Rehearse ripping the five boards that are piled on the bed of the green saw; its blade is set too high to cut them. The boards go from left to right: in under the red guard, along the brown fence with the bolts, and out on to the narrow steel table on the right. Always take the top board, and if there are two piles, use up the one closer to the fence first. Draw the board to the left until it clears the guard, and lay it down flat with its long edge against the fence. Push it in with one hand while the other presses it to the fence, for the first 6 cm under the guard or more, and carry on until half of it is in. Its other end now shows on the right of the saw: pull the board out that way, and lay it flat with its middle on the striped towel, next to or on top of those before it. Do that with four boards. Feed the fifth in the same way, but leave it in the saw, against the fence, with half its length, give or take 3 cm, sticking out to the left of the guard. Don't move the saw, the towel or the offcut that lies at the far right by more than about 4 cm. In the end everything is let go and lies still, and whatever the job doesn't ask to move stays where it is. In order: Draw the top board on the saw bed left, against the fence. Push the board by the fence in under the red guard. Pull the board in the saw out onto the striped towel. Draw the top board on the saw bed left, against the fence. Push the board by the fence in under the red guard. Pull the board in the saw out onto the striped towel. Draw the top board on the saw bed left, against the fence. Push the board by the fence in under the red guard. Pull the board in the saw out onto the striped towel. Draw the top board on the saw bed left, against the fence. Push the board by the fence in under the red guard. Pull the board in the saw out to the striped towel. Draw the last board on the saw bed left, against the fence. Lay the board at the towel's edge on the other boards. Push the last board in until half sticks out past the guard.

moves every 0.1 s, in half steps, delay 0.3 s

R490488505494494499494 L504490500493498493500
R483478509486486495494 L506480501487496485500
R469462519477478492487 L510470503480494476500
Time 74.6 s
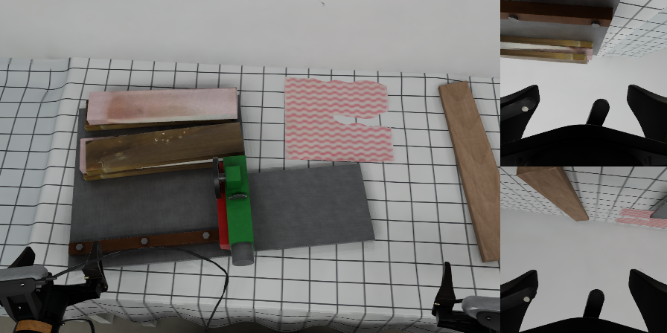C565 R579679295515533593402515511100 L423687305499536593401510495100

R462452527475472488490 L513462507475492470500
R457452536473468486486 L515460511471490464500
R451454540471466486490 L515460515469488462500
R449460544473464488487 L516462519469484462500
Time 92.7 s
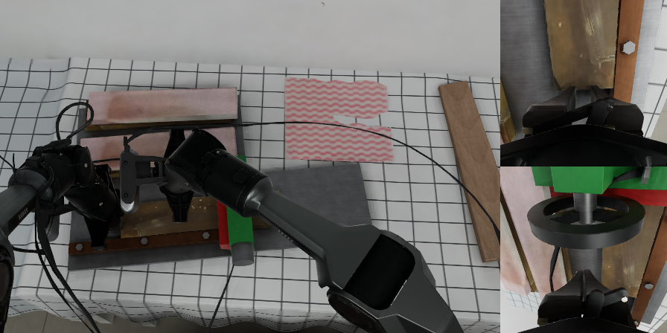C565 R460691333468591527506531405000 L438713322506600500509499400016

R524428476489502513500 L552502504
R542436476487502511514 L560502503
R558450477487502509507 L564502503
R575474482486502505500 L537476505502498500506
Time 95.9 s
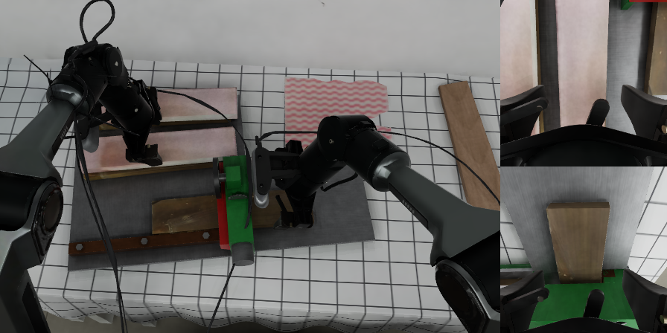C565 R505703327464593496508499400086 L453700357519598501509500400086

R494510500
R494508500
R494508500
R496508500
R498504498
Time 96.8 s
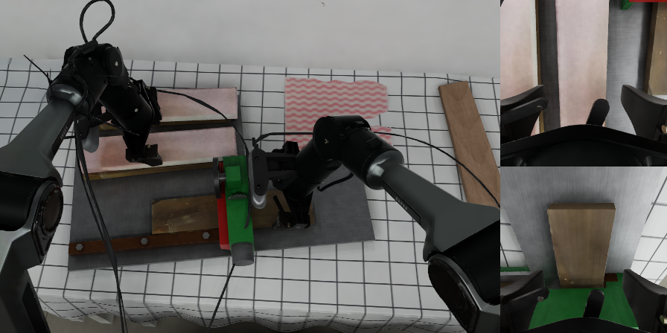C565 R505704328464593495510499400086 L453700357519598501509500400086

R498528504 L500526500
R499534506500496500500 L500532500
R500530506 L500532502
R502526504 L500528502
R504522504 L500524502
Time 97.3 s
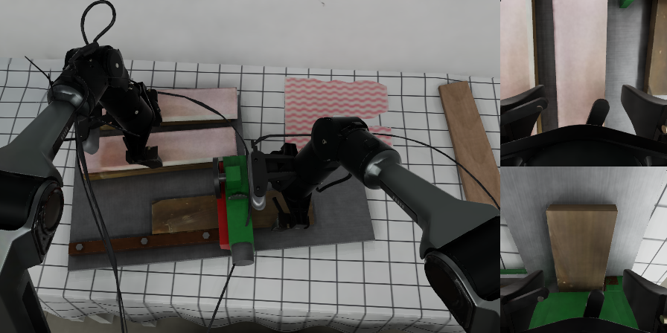C565 R504707328464593494511498401086 L453703356519598501509499400086

R506524501 L500522500
R508526499 L500520500
R508526497 L500520500
R508520497 L500516500
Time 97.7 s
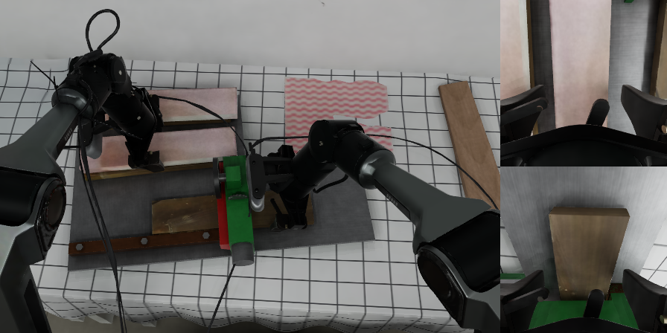C565 R503710329463593494513499401086 L453706356519598501509499400086

R508516497 L500512500
R508512497 L500510502
R508510497 L500508500
R510510497 L500506500
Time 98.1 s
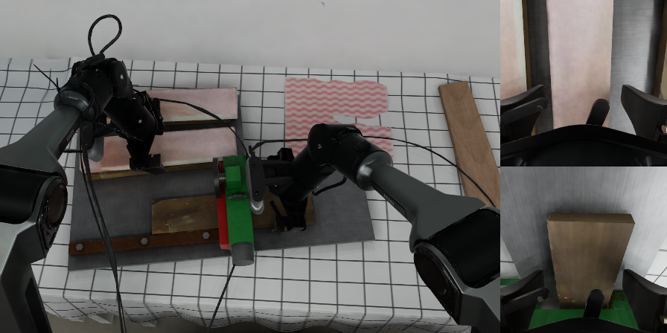C565 R503713329463593494513499401086 L453708356519598501509499400086

R508508497 L500504500
R506506498 L500504500
R504504500500500500463 L500504500502500498463
R504502500500500500463 L500504500502500498463
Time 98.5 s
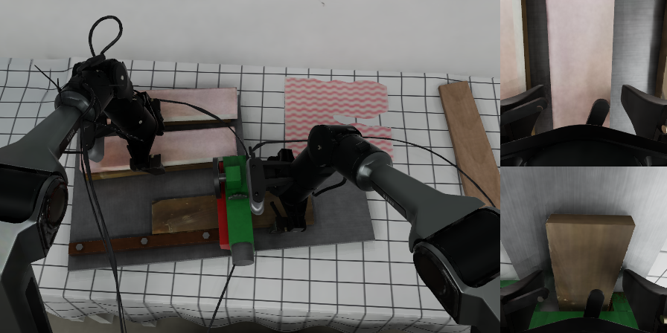C565 R503713328464593494513498401086 L453709356519598501509499400086

R502500500502500500478 L500502500500500500478
R502500500500500500486 L500500500500500500487
R502500500500500500486 L500500500500500500487
R502500500500500500486 L500498500500500500487
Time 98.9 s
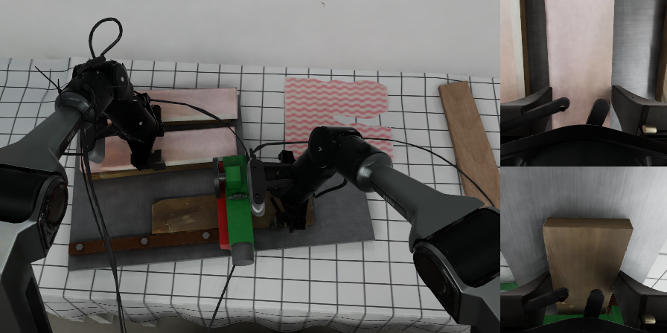C565 R504714328464593494513498401064 L453709356519598501509499400063

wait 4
R530498504 L496486500
R561498505 L492474501
R577498508 L488466503
R585498509 L472468502
R585498511 L458472501
R581496507 L452476502
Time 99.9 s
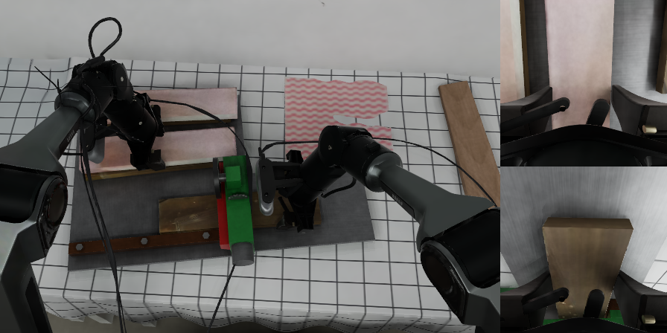C565 R510714329463593494511498401064 L453709356519598500509498400063

R583496505 L448480498
R587498505502494500490 L445484494
R581496505502494500490 L449484494
R583496505 L458484481
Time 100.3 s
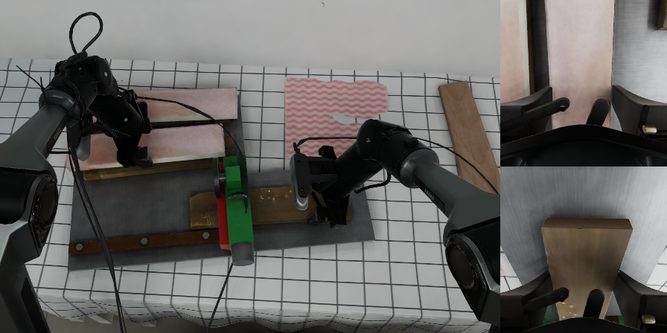C565 R522714331463593495510499401064 L446707357519598501510499400063

R585496505 L469484468
R583496505 L475484464
R583496505500500498490 L489486463
R585496505 L501486460506498500490
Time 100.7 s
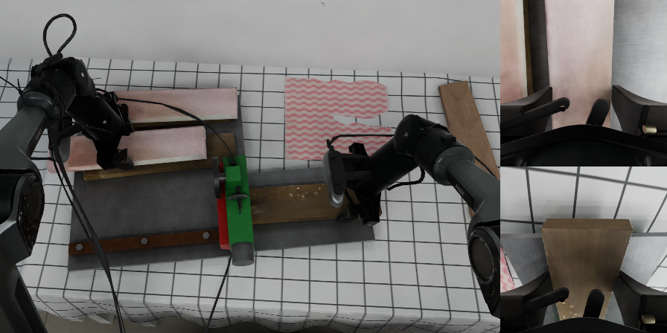C565 R537714332462592495510499401064 L438707353519598500509498400063

R579496504498502500490 L507486461506498500490
R558486527498512500490 L510486457506500500490
R541476555500520500490 L512488453
R525472560500522500490 L515488461
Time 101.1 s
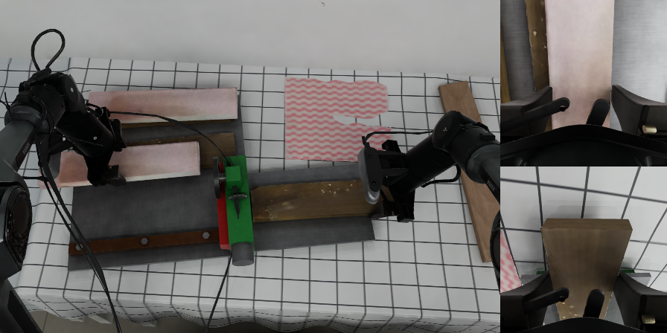C565 R552714333463593497508500400064 L436707345519598499510497401063

R508472572500528502490 L517490458
R494476579498532502490 L516490454
R490480567498528502490 L515490461
R484484572500532502490 L515502465
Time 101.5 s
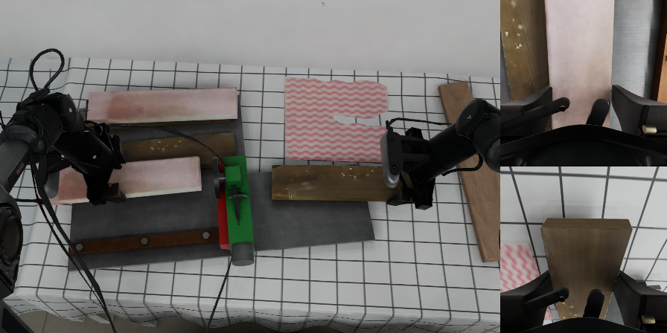C565 R558712342464593501496500400064 L438706337519598499510498400063

R478490576500534502490 L517514466
R477490566500528502490 L514514475
R480498572502524502490 L509514489
R481506580504522502490 L506512501
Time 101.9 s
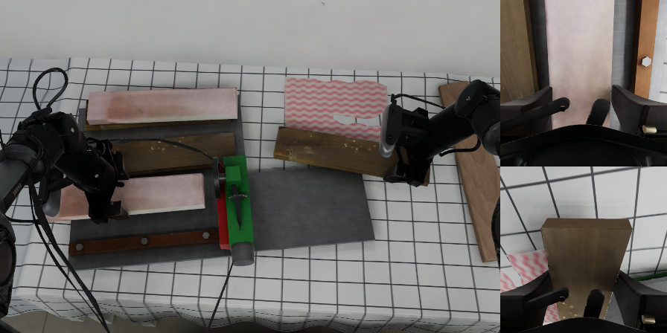C565 R558712353464593506477498403064 L440708329519598499509498400063

R482506574504520502490 L506510505
R484512549504512502490 L506512503
R486516527504504500490 L504514502
R489512517 L504514502
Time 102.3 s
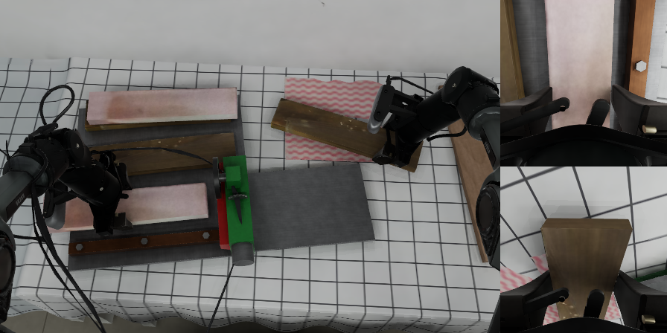C565 R556716364465593510464497407064 L441711328519598501510499400063

R489508515506500501490 L504512502
R489504513506500501515 L504506502502500500514
R489502509504500502515 L504502502502500500512
R491500507502500502510 L504502502500500500507
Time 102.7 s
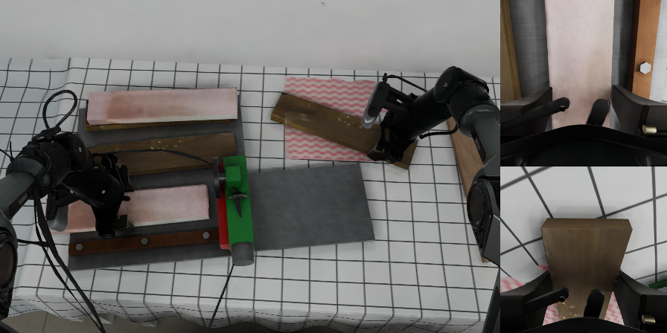C565 R555719366466593511462497408064 L441713328519598501510500400063

R490498505
R490498505
R490498505
R492462503 L498470500
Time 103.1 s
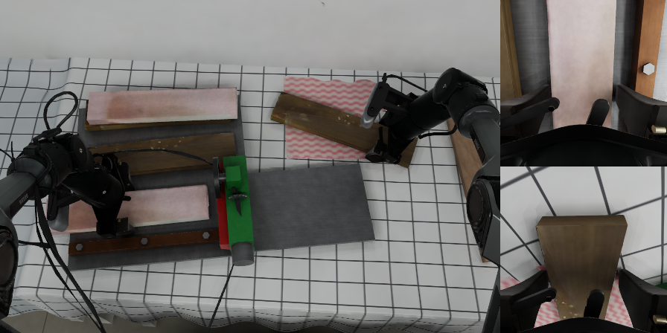C565 R555720367466593512461498408077 L441713328519598502510500401074

R496426500 L494440502
R475418486502496502489 L470444498
R454422472504494502489 L445460494
R443438465506492501495 L433480491
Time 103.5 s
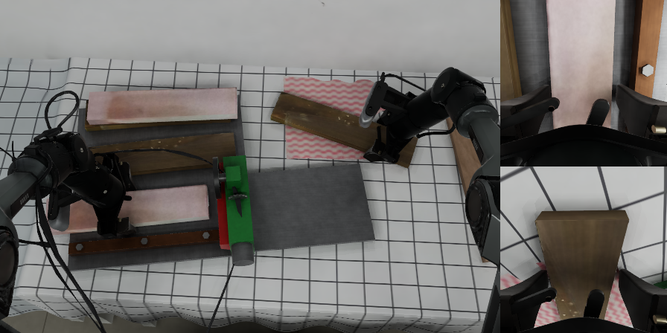C565 R554717367465593513462498408077 L442711328520598502510500400074

R436452457504492504489 L427488490500504504486
R436456457504492506489 L425492488500504506486
R439454463506494505495 L427494488501504508494
R437450463506494505488 L426496484499502508484
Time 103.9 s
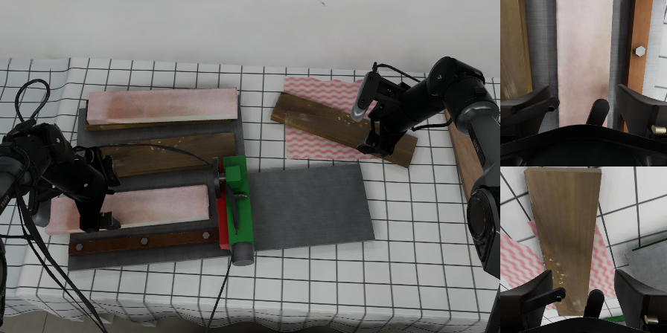C565 R546707362463592513467500406062 L433707328520598502511500401067

R435450461506494505488 L426498482499502510485
R437452463506494505495 L428500482499502508493
R437452463506496505489 L428500482499502508484
R437452463506496505489 L424502482497502510484
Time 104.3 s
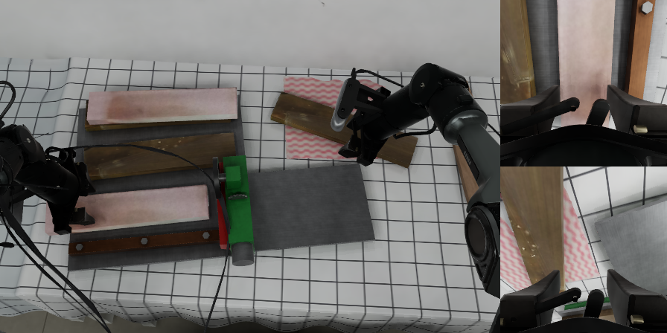C565 R535700356460591514471502404045 L422707327517599503511501401046

R439454463506496505495 L428504482497502510492
R437452463506494505488 L428504484497502508485
R437452461506494505488 L427504486497502508486
R439454463506494505495 L429502488497502508493
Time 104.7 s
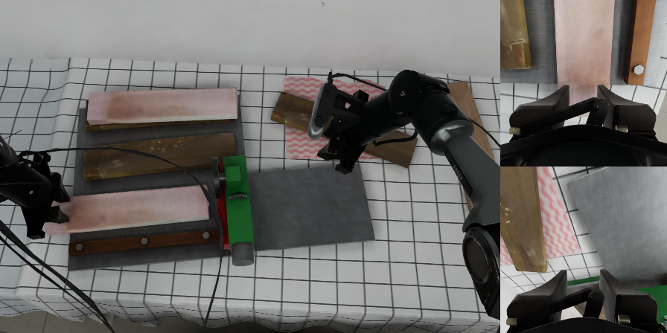C565 R524694350457589515476504403035 L411707325513599503511502401030

R439454461506496505489 L451500492499502506500
R439452461508496505489 L473498494
R441454463508496505494 L486498497
R439458467508494505492 L490498499
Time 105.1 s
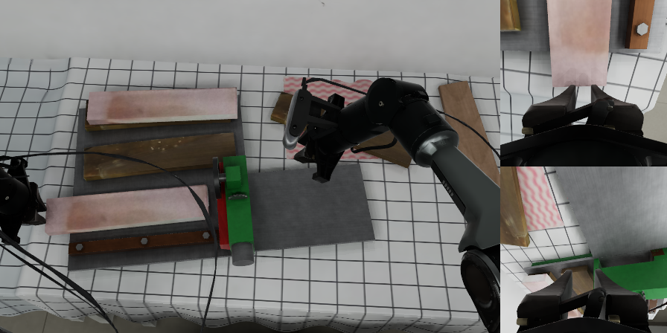C565 R512688344454587515480506402018 L401708323509600502511501401016

R435460469508492503493 L490498499
R436462473510494503500 L490498499
R430462482512494503496 L492498499
R425462488514494503500 L494498499
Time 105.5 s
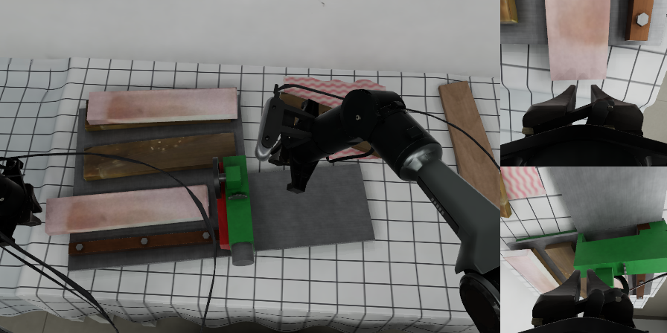C565 R501683337451586515484508402002 L401708323509600502511501401016

R427466494514494503500
R424480498514492501500
R420490501514492499500
R422494504514494499500
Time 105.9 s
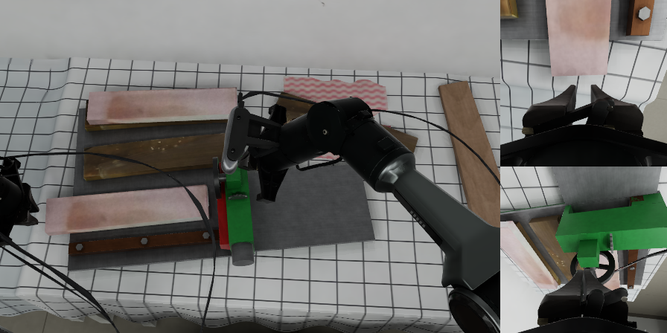C565 R490678334449584517489513402000 L399708323508600502510501401016

R420498507514494499500
R419504511514492499500
R425504512514492499500
R427514514512492497500
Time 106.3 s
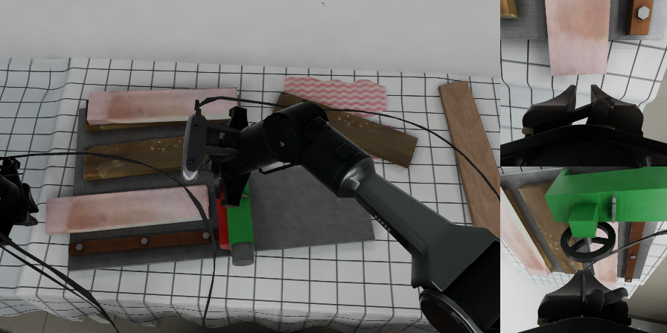C565 R475678332448583520496520402000 L399708323508600502510501401016

R427522518512494497500
R431526518510494495500
R437536517509494493500
R439542517507492493500
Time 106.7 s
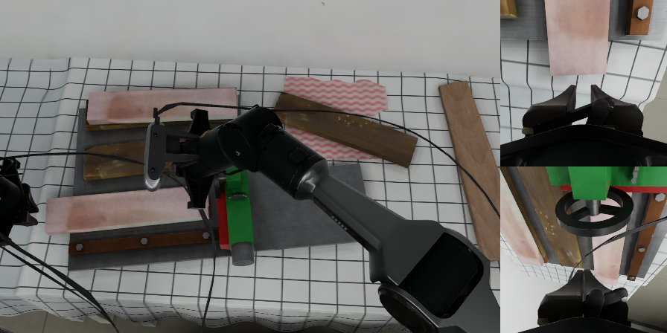C565 R461682334448583522502526404000 L399708323508600502510501401016

R445540519507494493500
R449548518507494493500
R455550518508496495500
R461548517510498495500
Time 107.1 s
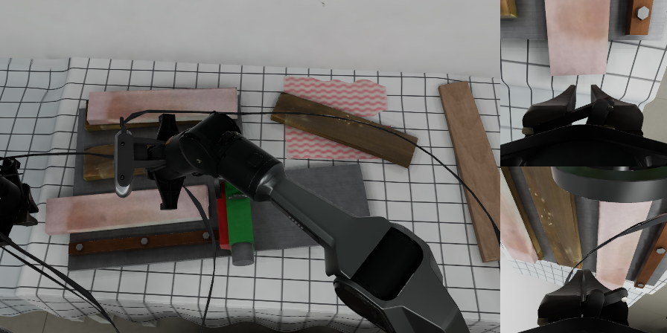C565 R450690337449583522507530405000 L399708323508600502510501401016

R475532512508500495500
R481524512506500498500
R485520511506500500500
R487518511506502501500
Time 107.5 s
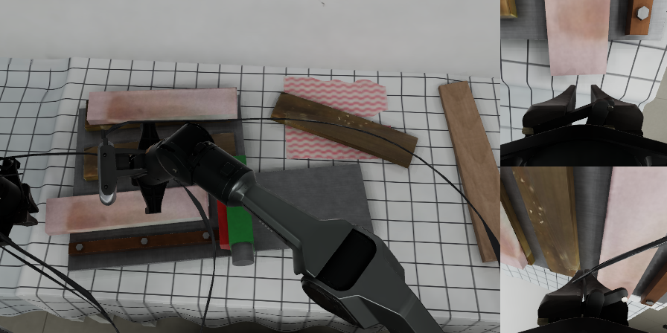C565 R443700338451584524511533406000 L399708323508600502510501401016

R489516511506502501500
R487510511508502501500
R489508511506502501500
R489504511506502501500
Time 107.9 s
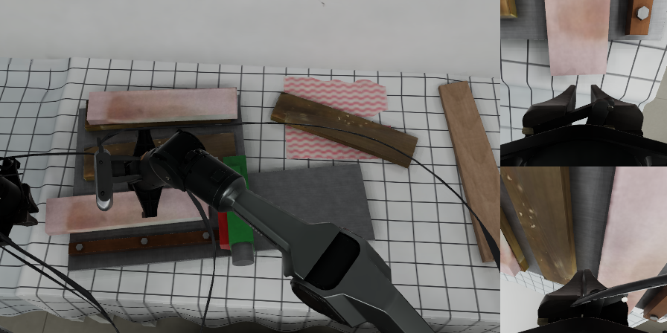C565 R441705339451584525511534407000 L399708323508600502510501401016

R489502511506502503500
R491500511506502503500
R493498511506502503500
R495496508
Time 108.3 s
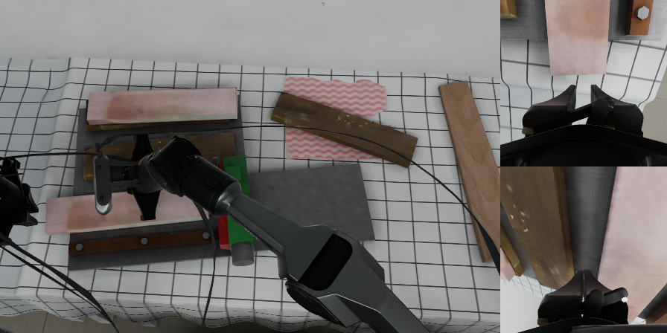C565 R439708339452584526512536407000 L399708323508600502510501401016

R497494508
R499494506
R499490506
R499488506
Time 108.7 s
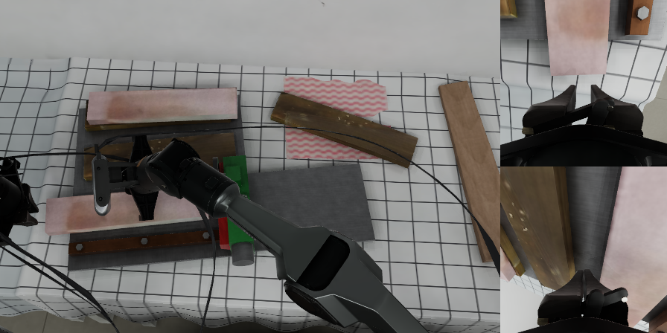C565 R439709340451583527512537408000 L399708323508600502510501401016

R499488506
R499488506
R498488504
R498490504
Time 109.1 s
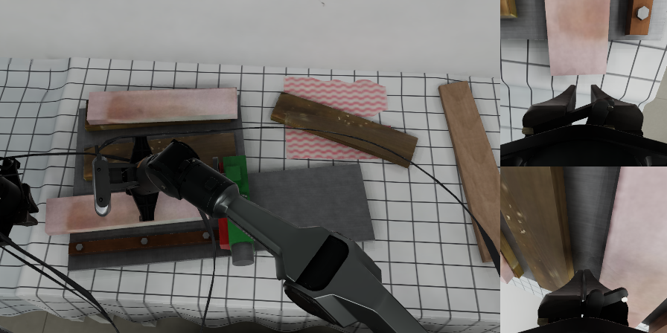C565 R439710340451583527511537408000 L399708323508600502510501401016

R498492502
R500494502
hold
hold
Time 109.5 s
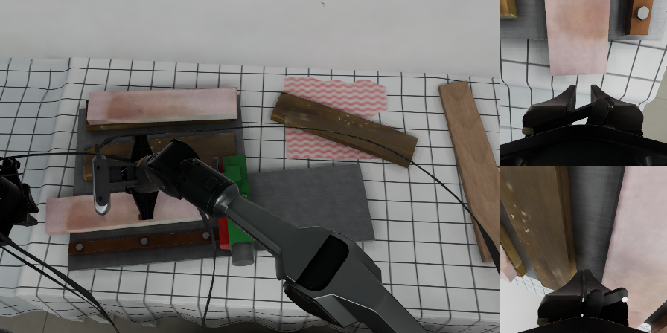C565 R438709341451582529511538408000 L399708323508600502510501401016

R494514500 L500510500
R488528503 L500518500
R490534503 L502526502
R496540498 L506530500
R501532494 L512524499
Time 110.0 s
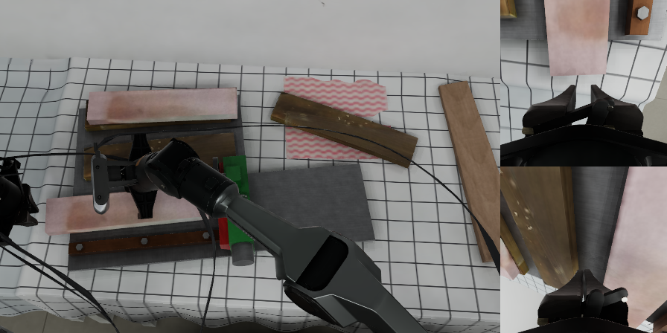C565 R437708342450581529510539409000 L399708323509600501510500401016

R501524492 L516516499
R503520468 L522510500
R506508447 L526508500
R503502444 L524504496
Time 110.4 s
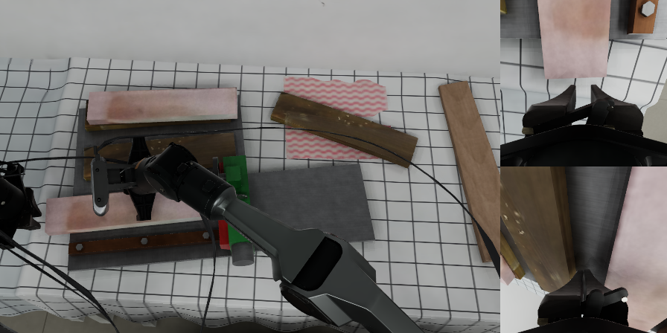C565 R437713341451582529510539408000 L400712323509600501510500400016

R502504446 L521502492
R505508463 L519500490
R510512479 L517498491
R531516487495502488500 L536498495
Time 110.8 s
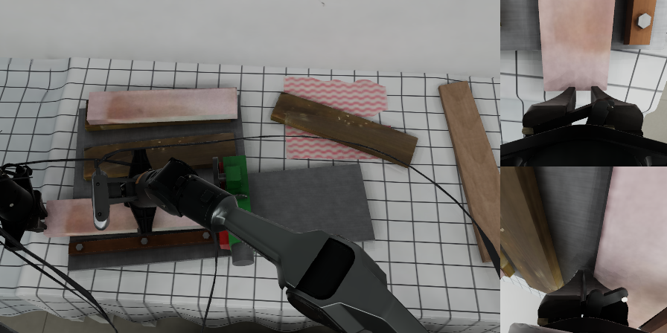C565 R437712335450581530510540409000 L403713321509600499509498400016

R549518492492506481500 L556500501
R566520495492508473500 L573500504
R574520498492510471500 L577500504
R580520499491510469500 L577500504
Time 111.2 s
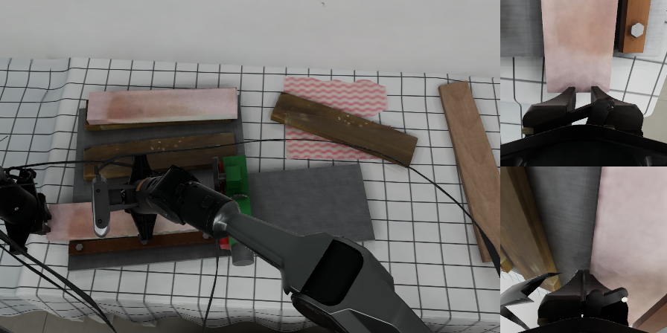C565 R440712333452582531510540409000 L406713321508600501509500400016

R582520501491512469500 L577500504
R582522501491512469500 L577500504
R583520503491512469500 L577500504
R564502521492508477500 L562500503
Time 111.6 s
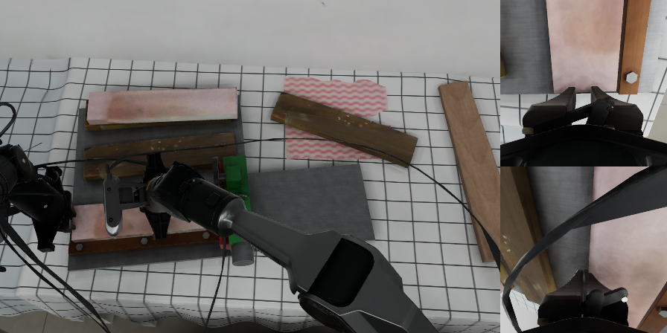C565 R450712333465589531511536407000 L418713322508600500509500400016

R545486536493506485500 L550500500
R526456522494502497500 L546500500
R518442499493500507500 L550500500
R516436481491500511500 L550498500
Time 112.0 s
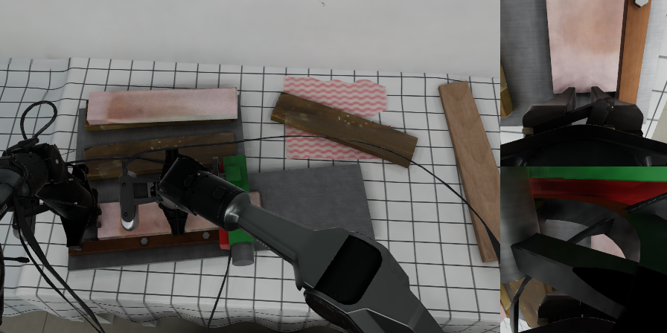C565 R458711336477592530510533406000 L428713323508600500509499400016

R510424471491500513500 L550498500
R512422471491500513500 L550498500
R513422469489500513500 L550498504
R514452477491500507500 L537498505
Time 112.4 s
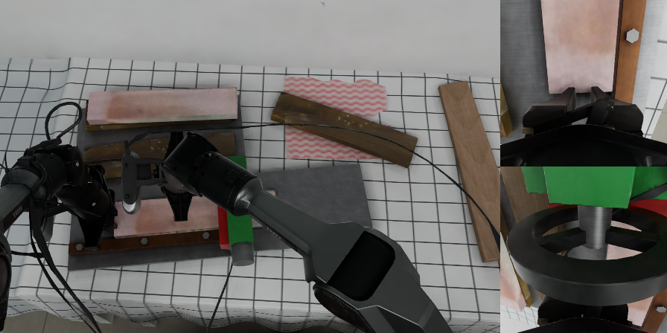C565 R459699336471591529507532406000 L435713322508600499509499400016

R520454476491500507500 L537498507
R526448474489500507500 L543500505
R530436471489500511500 L548500504
R546438474487500511514 L557500505
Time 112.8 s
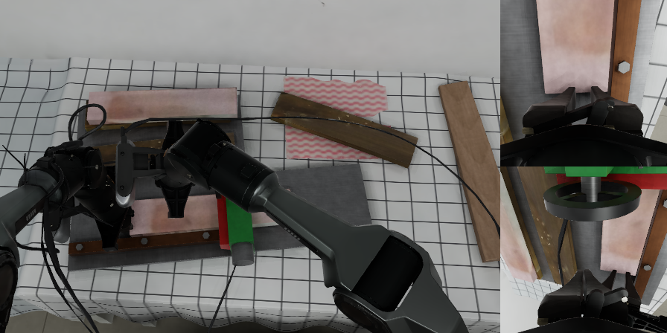C565 R459686333464589527505530405000 L441713322508600500510499400016

R560450475487502509507 L561500505
R577474480484502505500 L537476507502498500506
R585490485484502503500 L509452507502498500506
R587504489486502501506 L494442527502500498523
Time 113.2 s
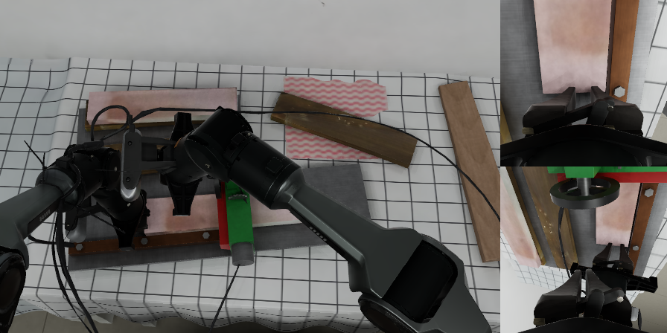C565 R465674329457587523501526403008 L449713322507600500510499400016

R588508493488502501507 L494440543502500496521
R586510493488502503507 L497456562501500494529
R586510495488502503500 L504474568501500492520
R584510495488502503506 L508494572499498490517
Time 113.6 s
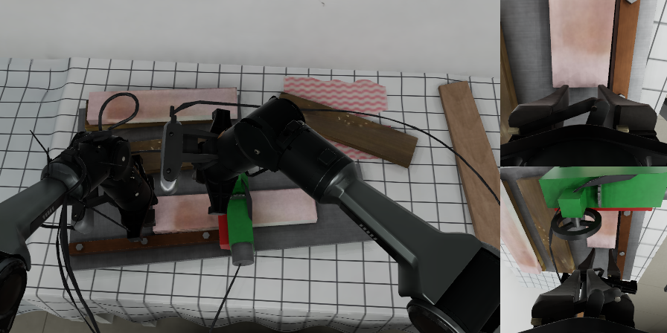C565 R479672327456588517499519402010 L451705327508600502510501401041

R584512493488502503505 L512502571497498488509
R582522491488500501507 L514506573497498488513
R580532491486498499505 L516506573499498488509
R568552492486492495520 L516506571499498490512
